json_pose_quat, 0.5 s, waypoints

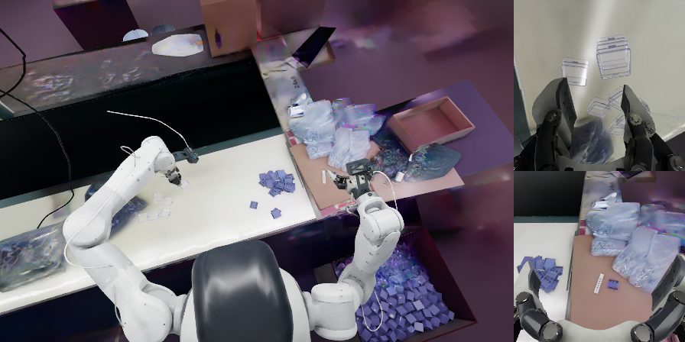R 453 -348 249, 93 24 -27, 25 -97 0, 126. L 487 299 72, 0 0 -100, -83 -56 0, 52. Camera 59 -48 1128, 40 1 -92, -2 -100 -2
{"right": {"position": [0.453, -0.348, 0.249], "rotation": [0.077, -0.791, -0.102, -0.598], "gripper": 0.126}, "left": {"position": [0.487, 0.299, 0.072], "rotation": [0.000, 0.882, -0.471, -0.002], "gripper": 0.052}}

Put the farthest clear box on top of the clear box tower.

{"left": {"position": [0.506, 0.332, 0.071], "rotation": [0.001, 0.837, -0.547, -0.003]}}
